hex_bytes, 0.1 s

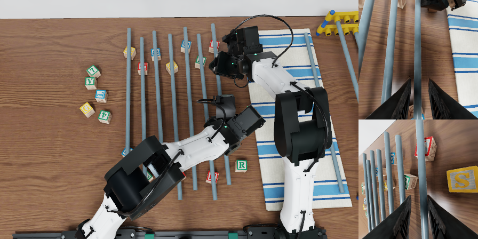R 117 882 516, -48 78 40, 86 51 3, 31. L 135 880 327, 8 81 58, 99 -12 4, 31. Camera 925, 0 94 35, 100 0 0

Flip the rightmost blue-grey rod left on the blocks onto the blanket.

806801803800800800B13800800800800800800AFE
